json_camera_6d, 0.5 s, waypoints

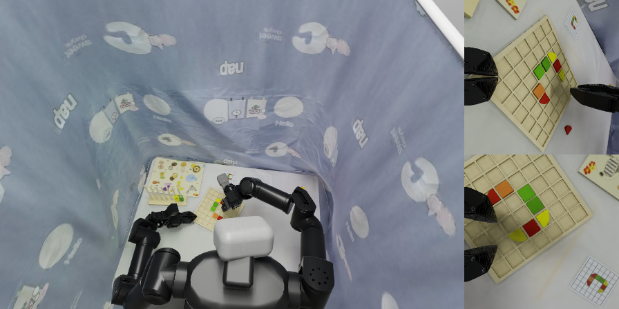R -14 282 1450, -8 39 92, 89 -39 24, 33. L -200 335 1462, 74 8 67, 35 81 -48, 0. Camera 1438, 1 -52 -85
{"right": {"position": [-0.014, 0.282, 1.450], "rotation": [-0.454, -0.834, 0.314, 0.888, -0.391, 0.243], "gripper": 0.033}, "left": {"position": [-0.200, 0.335, 1.462], "rotation": [0.582, -0.586, -0.564, 0.348, 0.806, -0.479], "gripper": 0.000}}

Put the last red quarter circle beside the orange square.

{"right": {"position": [0.020, 0.324, 1.427], "rotation": [0.100, -0.894, 0.436, 0.995, 0.091, -0.042], "gripper": 0.038}, "left": {"position": [-0.202, 0.339, 1.465], "rotation": [0.585, -0.594, -0.552, 0.355, 0.800, -0.485], "gripper": 0.000}}
